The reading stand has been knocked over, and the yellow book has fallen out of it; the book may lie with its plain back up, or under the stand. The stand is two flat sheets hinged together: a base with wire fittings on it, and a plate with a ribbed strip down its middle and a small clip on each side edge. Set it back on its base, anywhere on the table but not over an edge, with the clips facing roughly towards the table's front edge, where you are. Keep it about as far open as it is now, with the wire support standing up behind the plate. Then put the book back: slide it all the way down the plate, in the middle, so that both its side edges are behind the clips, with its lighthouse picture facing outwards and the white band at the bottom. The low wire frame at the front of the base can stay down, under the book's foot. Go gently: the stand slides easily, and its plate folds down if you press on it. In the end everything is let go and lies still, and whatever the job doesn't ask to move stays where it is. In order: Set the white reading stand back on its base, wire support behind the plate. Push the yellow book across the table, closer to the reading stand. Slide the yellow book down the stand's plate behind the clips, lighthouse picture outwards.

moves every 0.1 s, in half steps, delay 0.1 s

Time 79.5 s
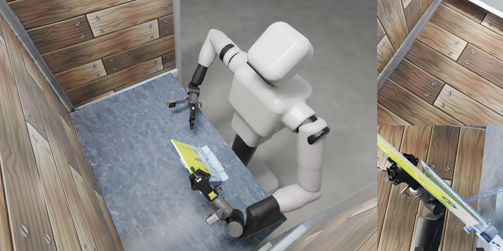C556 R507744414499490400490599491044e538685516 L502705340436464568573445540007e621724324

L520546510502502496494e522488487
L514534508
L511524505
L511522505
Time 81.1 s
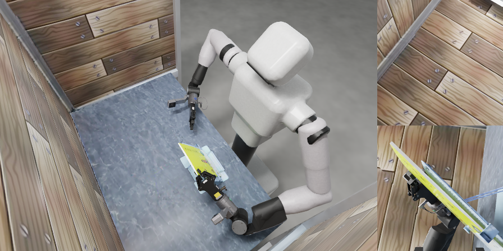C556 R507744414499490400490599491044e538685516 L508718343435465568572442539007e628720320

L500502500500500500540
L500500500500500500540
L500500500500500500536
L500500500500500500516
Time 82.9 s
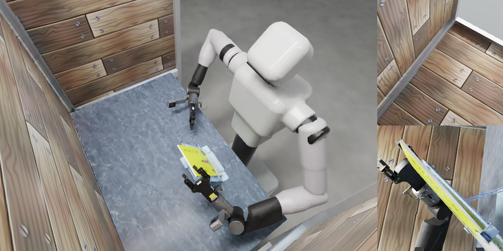C556 R507744414499490400490599491044e538685516 L501703336432455558572442539050e624721320

hold
hold
hold
hold
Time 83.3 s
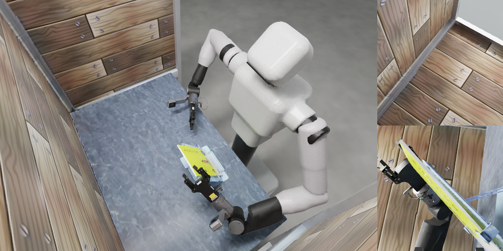C556 R507744414499490400490599491044e538685516 L501703336432455558571442539050e624721320

hold
hold
hold
hold
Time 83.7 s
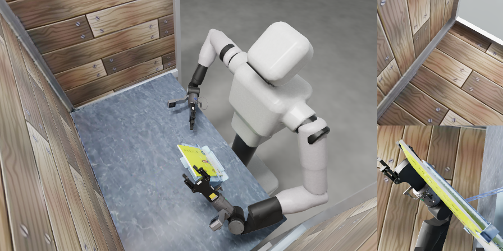C556 R507744414499490400490599491044e538685516 L501703336432455558571442539050e624721320

hold
hold
hold
hold
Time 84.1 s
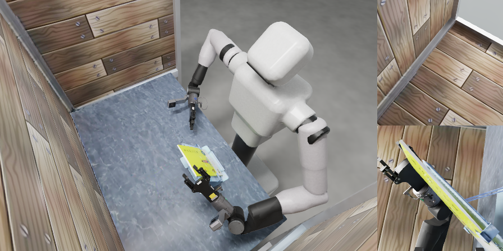C556 R507744414499490400490599491044e538685516 L501703336432455558571442539050e624721320

done
